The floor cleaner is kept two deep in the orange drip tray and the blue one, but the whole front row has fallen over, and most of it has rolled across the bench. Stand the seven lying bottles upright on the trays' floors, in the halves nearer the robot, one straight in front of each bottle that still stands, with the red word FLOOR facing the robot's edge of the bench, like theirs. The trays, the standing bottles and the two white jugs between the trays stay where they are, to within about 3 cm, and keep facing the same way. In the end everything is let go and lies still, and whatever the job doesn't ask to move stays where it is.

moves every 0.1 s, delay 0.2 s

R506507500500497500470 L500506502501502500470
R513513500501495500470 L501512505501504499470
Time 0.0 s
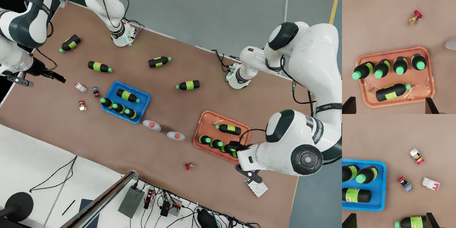C580 R352688327501600500405501532090e387632439 L581677235503600497415504553090e628632343

R521522500501491500471 L502521509502507499470
R527528499501488500489 L502528512503510498486
R531531500501485500500 L503533515503512498500
R532532502501484500500 L504535519503514497500
R531531504501483500500 L505535521503515497500
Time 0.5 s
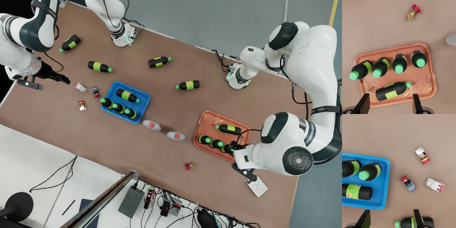C580 R358694326502600502403501524061e388632439 L581684236505600500418504557060e628632343

R531531505501482501500 L507534524503516496500
R530530506501482501500 L509533525503517496500
R530529506501481501500 L510533524503518495500
R529529506501481502500 L510533524502518495500
R528529506501480502500 L510534523502519494500
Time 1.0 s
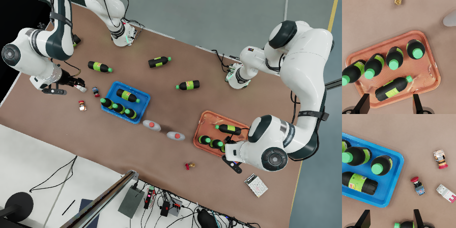C580 R371707326503600506400503503061e390632439 L580699241508599506429502570060e628632344

R527530505501480503500 L510534523502519494500
R527530505501479503500 L510533523502519494500
R526531503501479503500 L510533522501519494500
R526532502501479503500 L510532521501520493500
R526533501501479504500 L510532522501520493500
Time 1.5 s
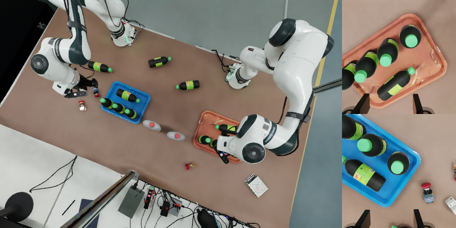C580 R383719327502600509402503479061e392632438 L582714248516598510445501583060e628631345

R526533500501479504500 L510532522501520493500
R526533499501479504500 L510532521501520493500
R526533499501479503500 L510532520501520493500
R526533499501479503500 L510532520500520493500
R526533499501479503500 L509532519500520493500
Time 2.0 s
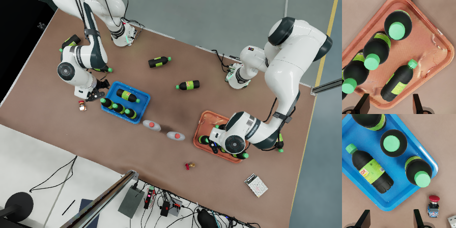C580 R395731328497599511411502455061e394633436 L583729254526596509464501593060e627631346

R526533498501479504500 L509532518500520493500
R527533498501479504500 L508533518500520493500
R527532498501480503500 L508533517500520493500
R527532498501480503500 L507534517500520493500
R526532498501481503500 L507535516500519493500
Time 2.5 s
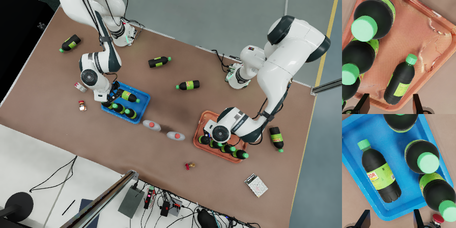C580 R406744328492599512425502434061e396635431 L585743261536593504485501599060e626631347

R527533497500481503500 L506536515500518493500
R527533497500481503500 L505537514500518493500
R527532497500482503500 L505536513500517494500
R518523498500487503500 L503526509500513495500
R516520497500489503500 L503522507499511496500
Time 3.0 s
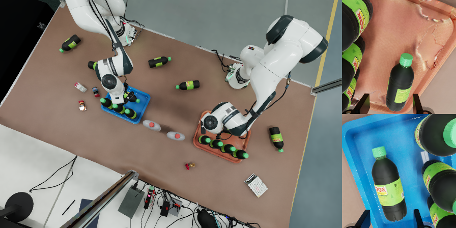C580 R418756328487599511442502419061e398638425 L587757267544590497506501600060e624632346

R513516496499490502500 L502518505499509496500
R513515495499490502500 L502516505498509497500
R509510495499493501500 L501512503499506498500
R508509496499494502500 L501511503498505498500
R507508495499495502500 L501509502498504498500
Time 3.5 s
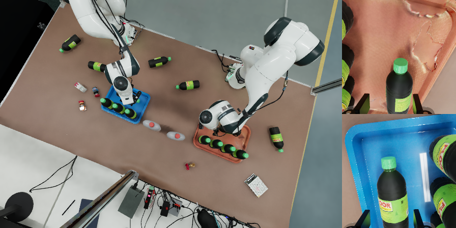C580 R425764328484598511452502412061e400641420 L588766270547588492517500598060e622633345

R507507495499495502500 L501509502498503498500
R507507494499495501500 L500509503498503498500
R505505494499496501500 L500507501498503498500
R505505493499497501500 L499507501498502498500
R505505493 L500507501498501498500
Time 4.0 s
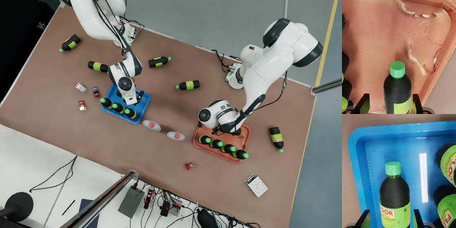C580 R427767329483598511456502410061e401642419 L588769272548587491521499598060e621633344

R507505493 L500508501
R506504493 L500506501
R504502492 L499504500
R502501492
R501500492 L499500499498502499500
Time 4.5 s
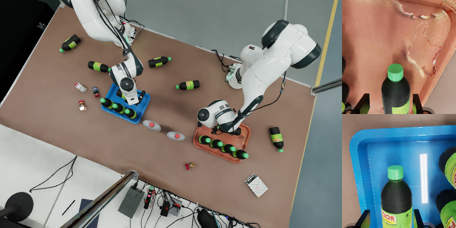C580 R429769329483598511457503410061e401643417 L589771273549587491521499598060e620634342

R501499492 L499500499498502499500
R501499492
R501500494
R501500496
R501501498
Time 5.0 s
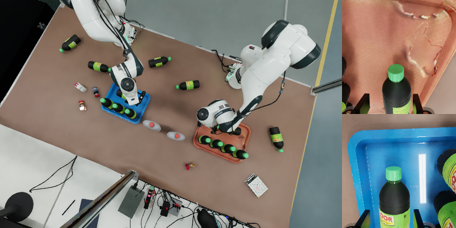C580 R429769328482598510459502409061e401643417 L588772272550586489522500598060e620634342

hold
hold
hold
hold
hold
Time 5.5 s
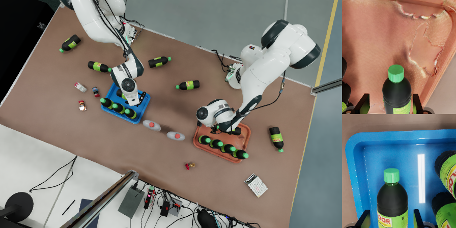C580 R429769327482598509458501409061e401644416 L588772273550586488522500597060e620634342

R504505499 L501507500
R509512498 L501513500
R515521495 L501523501
R520529493 L502530502
R521535492 L504535501
R520539491500501500500 L505537500
R514538492 L507534499
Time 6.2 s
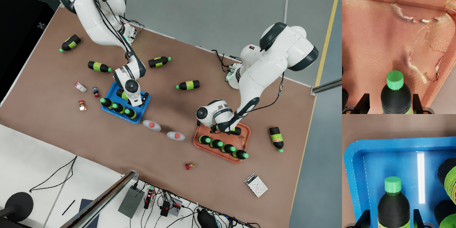C580 R433774326482598509458500409061e402647413 L588777273549586487523501597060e618635340

R508537494 L508530498
R501531495 L509524497
R497526496 L509519497
R495519497 L507514497
R495514498 L506510497
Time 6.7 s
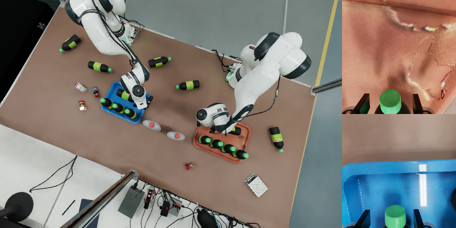C580 R439788325482598509458501409061e404654405 L591789273550586488523500597060e614639333

R496507498 L504506498
R496503498 L503503498
R497500498 L502501498
R497500498 L502501498
R497500498 L502501498
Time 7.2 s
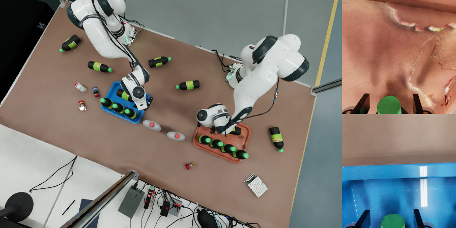C580 R438793325483598510457501410061e404656403 L592792273550586488523500597060e614641331

R496500499 L502501498
R497500499
R498500500
R499499500500500500460 L499500501500500500460
R499499500500500500460 L499500501500500500460
R500499501500500500460 L499500501500500500460
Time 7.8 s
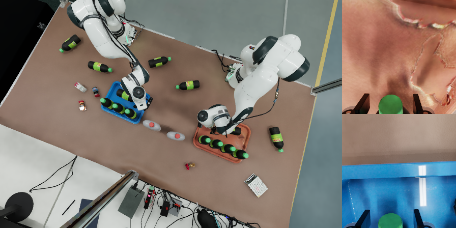C580 R438793325482598509457500410060e405656403 L593792272550586488522500598060e614641331

R500499501500500500460 L499500501500500500460
R500499501500500500470 L499500501500500500469
R500499501500500500470 L499500501500500500469
R500499501500500500470 L499500501500500500469
hold
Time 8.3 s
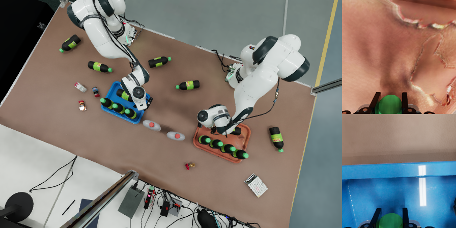C580 R437793325482598509457500410031e405656403 L593792272550586488522500598031e614641331

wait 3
R499490501 L502491500
R499482501 L504481500
R498469502 L509469499
R497458503 L514456497
R496449506 L522445497
R495445509 L529437497
R495445512503500498490 L535437499
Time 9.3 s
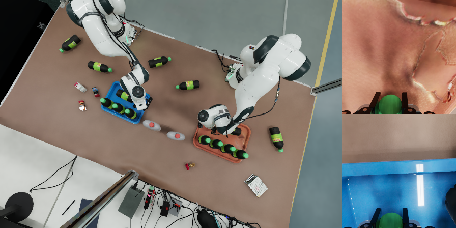C580 R437788323481598507457498410031e405654405 L594790271550586488522501598031e615640332

R494446514503499498490 L539439500
R493448516504499498490 L541443501
R492450517504499498490 L542447502
R494455516502499493490 L538449503502500503490
R496459515499499489490 L534450504503500505490
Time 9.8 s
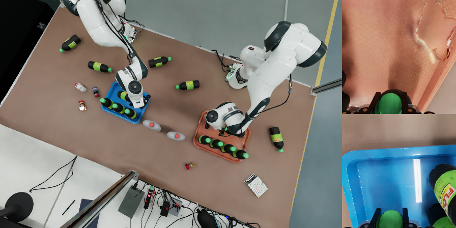C580 R435770323480598506457497410031e404647413 L603773267550586487522502597031e624633343

R496463514497499485490 L529453505504500510490
R496466513495498483490 L524454506505500515490
R496467512493498482490 L519455506505500519490
R497468512492498482490 L516455505504501523490
R497469512493499483490 L513456505503502522490
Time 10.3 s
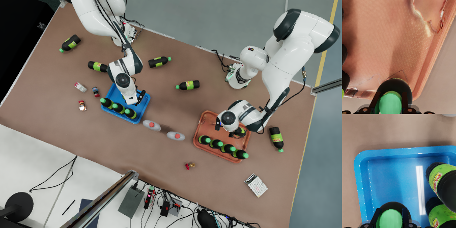C580 R434758324493600503456500410031e401640422 L613761266542590491521500598031e633629355

R498469511493499485490 L510458505503502521490
R499475509495499490490 L505467505501502515490
R500482508497498494490 L501475505500502510490
R502488506498498496490 L498482505500502506490
R503491504498499497490 L496486505500502505490
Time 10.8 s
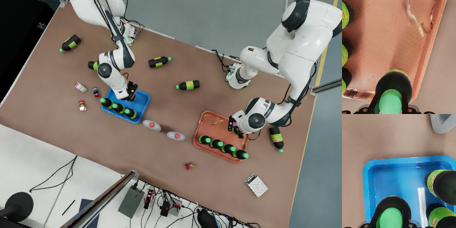C580 R433750325510599496456501410031e399634433 L618751266523597495520500598031e642627366

R503492503499499497490 L496486504500502505490
R502491502499499497490 L496486503500502505490
R501491502 L498486503500502504490
R499493502 L500488503
R499495502 L501493503
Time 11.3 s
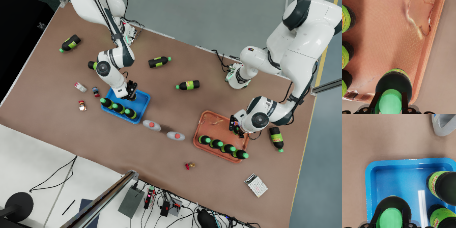C580 R434749326513599495457501410031e399634435 L617750266519598495521501598031e643627368

R500498502 L501498503
L500501502
R501502501 L499503501
L499503499
L499502498
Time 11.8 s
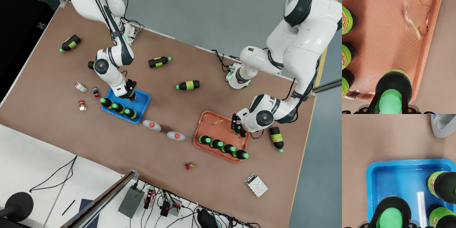C580 R433747327513599494458500409031e399633437 L618747267517598495522501598031e645627371

L499501498
L499501498
L500501497
R502499498499504499490 L500500497501504501490
R504498497498508497490 L501499496501509504490
R506497496497513496490 L502498496502515507490
R506496496496517495490 L503497494502520509490
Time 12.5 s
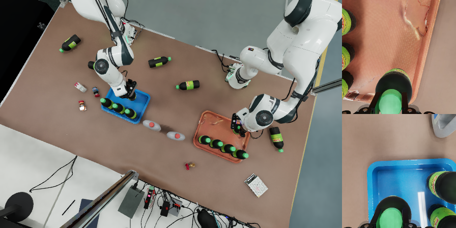C580 R434747327514599494457501410031e399633437 L618747268516599495524501597031e645627371

R506496497495519495490 L502498494502522510490
R506496498494521495490 L501499495502524510490
R506497499493522495490 L499499497503524510490
R507498500493523495490 L498500497503524510490
R506501501493523496490 L497501496504524510490
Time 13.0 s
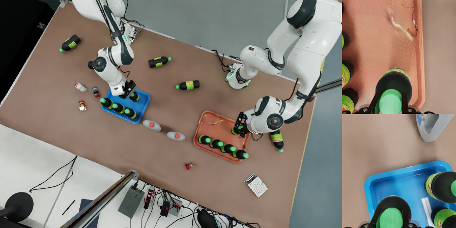C580 R436747324520597487440501420031e399632438 L619748267505600499548499588031e648628370

R506502501493523496490 L497501495505525509490
R506504502493522497490 L498502495506525508490
R506504502494522497490 L499504494507525506490
R505505502495523498490 L500506492506525504490
R503506501496523500490 L500509490506525502490
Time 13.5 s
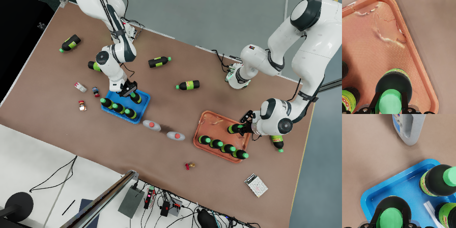C580 R438748323520595474421500439031e400632441 L618749269492599506574502567031e650628368

R502507500497516501490 L500511490504524500490
R502507500498510501490 L501511490502522498490
R503505498498505501490 L501509490501516498490
R503505497498502501490 L501509491501509498490
R504505496 L503509492501504498490
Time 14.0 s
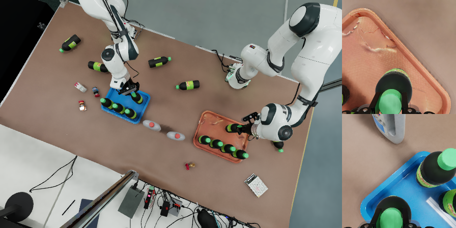C580 R438752325515594469410500457031e401632441 L618751269491599514591503541031e648628362

R504506495 L503509492
R504507495 L503510492
R504507494 L502510492
R504506494 L501508491
R504505494 L501507491
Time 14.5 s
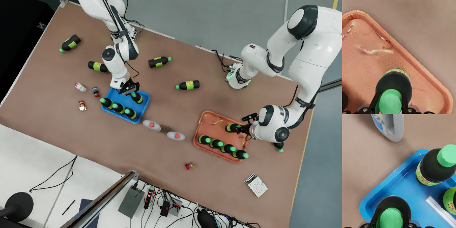C580 R438753325515594469409500458031e401632441 L618754269493599515593501536031e647628360

R504504494 L501506491
R504503494 L501506491
R504503495 L501506491
R504503497 L501506491
R502503498 L501506491
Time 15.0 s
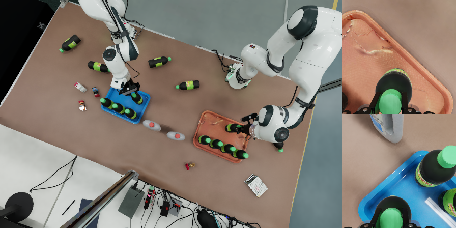C580 R438754324514593467409499458031e401632440 L618754269493598516593501536031e646628360

R501503499 L501506493
R500503499 L501506495
R500503499 L502507497
R500503499 L502507499
R500503499 L502507499
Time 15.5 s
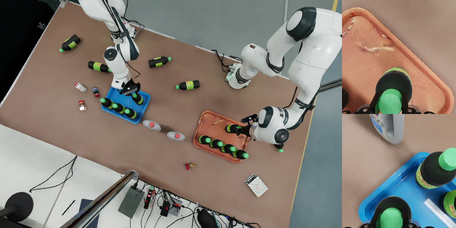C580 R439754324514593466409498459031e401632440 L618754267493599515593501536031e645628358

R500503499 L502507500
R500503499 L501507500
R500503499 L501507500
R500503500 L501507500
R500503501 L501507500
R500503501 L501507500
R499503501 L501507500
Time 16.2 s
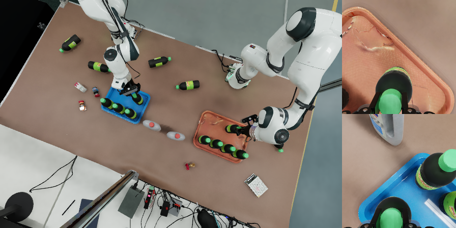C580 R439754323514593466409499459031e401632439 L618754267493599515593501536031e645628358

R499503501500500500530 L501507500499500500529
R499503502500500500530 L501507500499500500529
R499503502500500500530 L501507500500500500529
R499502502501500500521 L502507502500500499523
R499499502500500501508 L502505505501500499510
R499496502 L501501505
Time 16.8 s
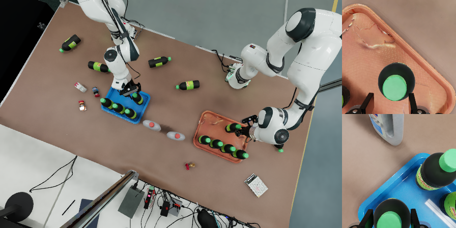C580 R439755323514593466409499459057e400632438 L618755265493599514593502536054e645628357

R500495502 L500499505
R500495502 L500498505
R500496502 L500498505
R499496502 L500498504
R499496502 L500497503
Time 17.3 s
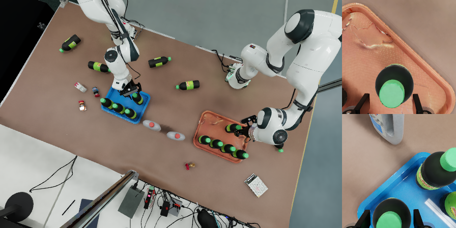C580 R439755323514593467409499459061e400633438 L618756266494599515593501536060e644628356

R499497503 L500496503
R498493504 L499487502
R498489505 L499478502
R497484507502499500500 L496467505498497500500
R496480509504498500500 L493459506497494498500
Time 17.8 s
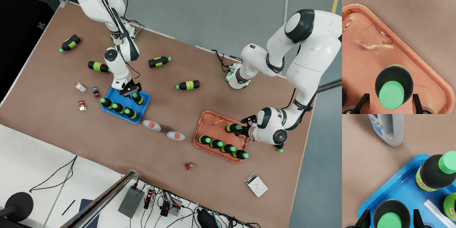C580 R440753323514593465409498459061e401632439 L618756266493599515593501536060e645628357

R494477512506496500500 L485463513496491497500
R492475514507494500500 L478470519495489496500
R488480517508492500500 L474485525494488496500
R485485520508491500500 L473498530494488495500
R483494522509491500500 L473506530494487495500
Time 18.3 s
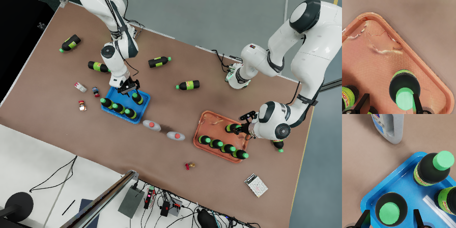C580 R437746326512595470410498456061e401631446 L611745269493599511590502543060e649628366

R482501523509490500500 L472509529493487495500
R482507524509490500500 L472509527493487495500
R482511524509490500500 L471508527493487495500
R482513525510490500500 L471508526493486495500
R482513526510489500500 L470507526493486495500
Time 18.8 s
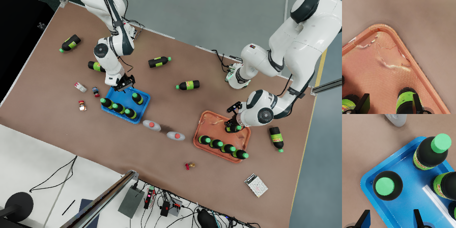C580 R430744333511597480415499448061e401629451 L598747281497600505583500556060e651628373

R482513526510489500500 L470507525492486495500
R481513526509489500500 L470507525492486495500
R481513526509489501500 L470508525493486495500
R480513526509488502500 L470508525493486495500
R479513526509488503500 L470508524493486494500
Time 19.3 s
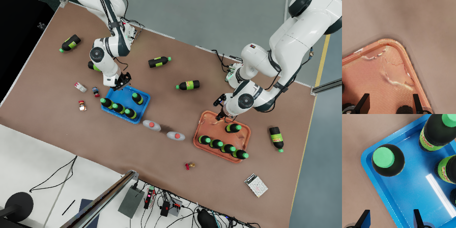C580 R423748341509599493421503439061e400629451 L585751292502600498571500570060e649628377

R478513526509487504500 L469509523493485494500
R477513526509487504500 L467510522494485493500
R477514526509487504500 L466513522495485493500
R477514526509487504500 L464515521496486492500
R478514525509487504500 L461515521497486492500
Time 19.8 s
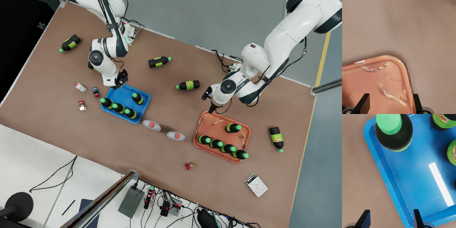C580 R416752349504600504429506430061e400629451 L574753303509599491557502582060e646628378

R478514525509486504500 L459515520498486492500
R478515525509486504500 L458515521499485491500
R478515525509486504500 L457515521499485491500
R478516525509487504500 L457515521499485491500
R479516525509487504500 L457515521500486491500
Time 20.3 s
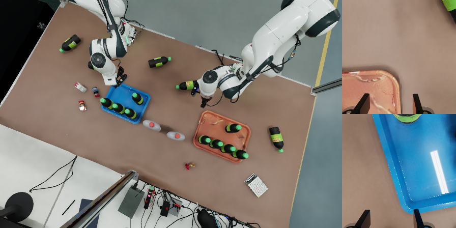C580 R408756357494599514438507422061e399629450 L563757314518598488542503591060e637628374

R479516525509487504500 L458515521500486491500
R479516525509487504500 L459515521500487492500
R479516524509487504500 L459515520500487492500
R479516525509487504500 L460515520500488492500
R479516525509487504500 L461515520500488492500
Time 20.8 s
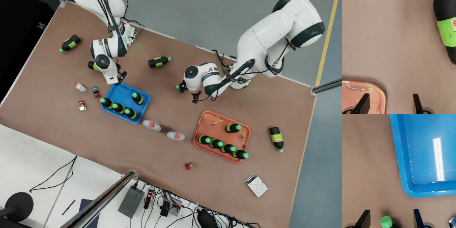C580 R400760365483596521448509415061e399629450 L550760323528595490526503597060e625629365

R480516525509487504500 L461515520501488492500
R480516525509487504500 L462516519501489493500
R480516525509488504500 L463515518501489493500
R480516526508488504500 L464515518500490493500
R481516525508488503500 L464515518500490493500
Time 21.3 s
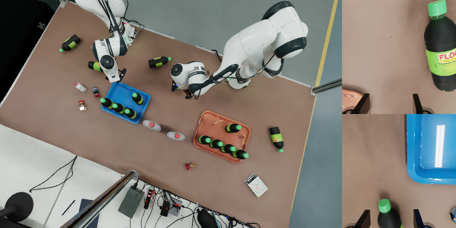C580 R392764373471592525458512410061e399629450 L539763332536593495512501599060e613633356

R481516525508489503500 L464515518500490493500
R483515523507490502500 L464515518500490493500
R484514521506490502500 L465515517500491493500
R486513518505491501500 L465515516500491494500
R488512516504492500500 L466515516501491494500
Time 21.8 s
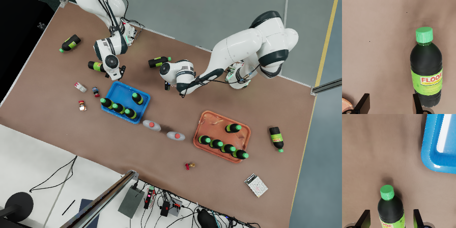C580 R385767381461588528467515407061e399629450 L529765340542591499500501600060e602639350

R491511513504494499500 L467515515501492494500
R493509511503496499500 L470515514501492494500
R496507509502496498500 L475514511501494495500
R497507507502497498500 L478513509500494496500
R498507506502497498500 L481511506500495496500
